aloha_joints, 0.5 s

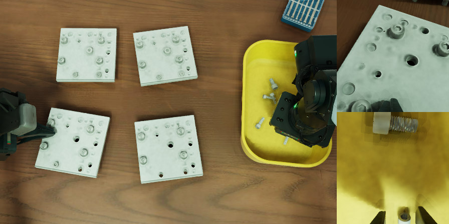R joints 4 106 64 -44 3 28, 327 -246 27, 3 -3 -100, -42 -91 1, 20. L joints 17 116 64 -54 53 106, 310 217 48, 9 -79 -60, -98 -17 7, 0. Camera 142 4 712, 30 -2 -95, 0 -100 2
[0.304, 2.026, 1.114, -0.947, 0.923, 1.857, 0.00, 0.074, 1.852, 1.109, -0.770, 0.056, 0.481, 0.20]

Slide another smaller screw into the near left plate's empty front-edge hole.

[0.298, 2.041, 1.106, -0.937, 0.874, 1.852, 0.00, 0.075, 1.884, 1.105, -0.770, 0.058, 0.482, 0.20]
